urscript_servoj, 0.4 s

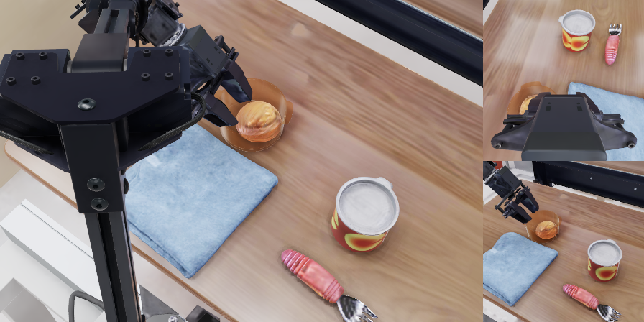R joints 37 17 13 -39 83 132, 283 96 98, 9 -66 -74, -99 -13 0, 30. Camera -21 -113 619, 42 27 -87, 54 -84 0
servoj([0.6526, 0.3045, 0.2332, -0.6851, 1.4459, 2.3049])
rq_move(121)

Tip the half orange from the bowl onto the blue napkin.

servoj([0.6576, 0.3863, 0.2280, -0.6856, 1.4014, 2.3531])
rq_move(133)
